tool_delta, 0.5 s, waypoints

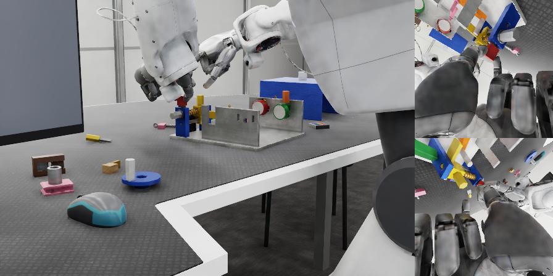R -19 120 1279, -30 87 -40, 79 0 -61, 30, tips -52 -77 196, -49 -115 196, -28 -79 94, -8 -80 88, 11 -86 81. L -65 149 1221, 35 77 53, -81 -3 58, 18, tips -47 85 188, -47 115 190, -26 85 90, -5 87 85, 13 92 75. Camera 251, 0 20 98, 100 0 0

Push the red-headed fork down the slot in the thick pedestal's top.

R500500500500500500501t500500500i500501500m500500500 L504500504500500499483t500500500i500500500
